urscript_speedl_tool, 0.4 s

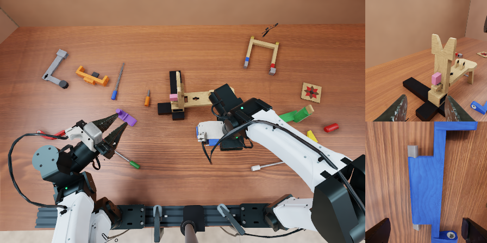R 141 716 186, 0 100 7, -6 -7 100, 66. L -173 583 191, 68 3 73, 73 2 -68, 35. Camera 787, 0 95 31, 100 0 0

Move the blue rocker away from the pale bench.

speedl(in_tool([-0.002, -0.002, 0.064, 0.00, 0.00, -0.01]), a=5) # right
rq_move(74) # right
speedl(in_tool([-0.001, 0.002, 0.000, -0.01, 0.00, 0.02]), a=5) # left
rq_move(158) # left
